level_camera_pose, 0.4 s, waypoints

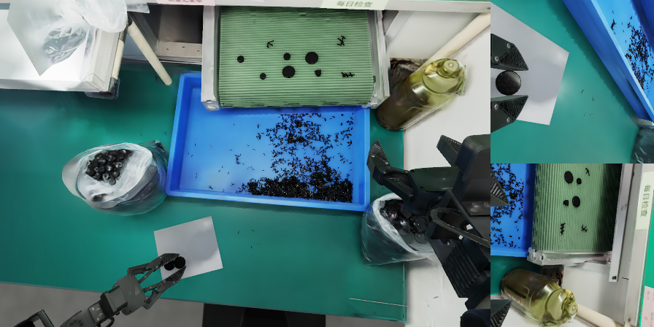R 263 492 140, 5 62 78, 100 -10 2, 103. L -234 739 -129, 64 65 41, 54 -1 -84, 31. Camera 791, -7 98 19, 100 7 0
R566623285505562578600490502103 L441685218564565541554499416031

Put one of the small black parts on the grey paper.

L441692218564565541554500416045
